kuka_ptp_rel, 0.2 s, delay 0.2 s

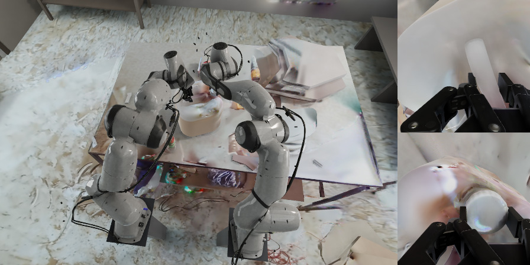R joints 4 47 23 -66 -18 110 -114, 719 -61 296, 1 -1 -100, -65 -76 0, 55. L joints -30 31 19 -94 -32 125 93, 661 78 280, 1 -28 -96, 100 -1 1, 36. Camera -140 -33 1358, 47 3 -88, 11 -99 2

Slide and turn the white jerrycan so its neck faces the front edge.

R: PTP_REL {A1 -0.91, A2 -1.64, A3 -0.24, A4 -2.30, A5 0.32, A6 -0.46, A7 1.89}
R: GRIP(14.4)
L: PTP_REL {A1 0.06, A2 1.01, A3 -0.87, A4 1.92, A5 0.61, A6 -0.50, A7 1.36}
L: GRIP(0.1)
